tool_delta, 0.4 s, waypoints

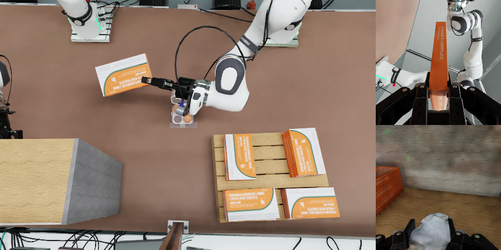R -619 774 127, 23 35 -91, -97 1 -24, 53. L -144 706 401, -97 1 24, -10 -91 -40, 25. Camera 1040, 0 95 32, 100 0 0

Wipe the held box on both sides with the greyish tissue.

R490515543495498501460 L495502497500496549475
